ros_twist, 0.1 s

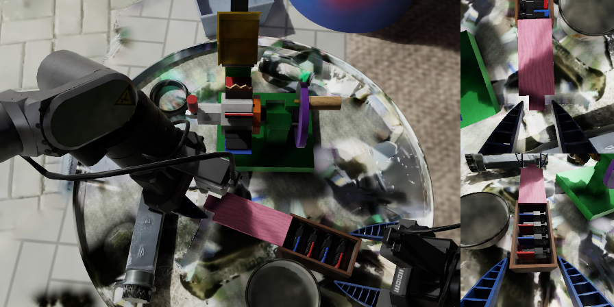R 297 -142 32, 26 72 -64, 94 -34 0, 74. L 377 80 53, -17 -45 -87, -94 34 1, 40. Camera 126 34 797, 41 1 -91, 3 -100 0

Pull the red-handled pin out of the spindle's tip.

right_twist: {linear: {x: -0.011, y: -0.032, z: 0.029}, angular: {x: 0.00, y: 0.00, z: 0.00}}
right_gripper: {position: 0.074}
left_twist: {linear: {x: 0.009, y: 0.026, z: 0.048}, angular: {x: 0.00, y: 0.00, z: 0.00}}
left_gripper: {position: 0.040}
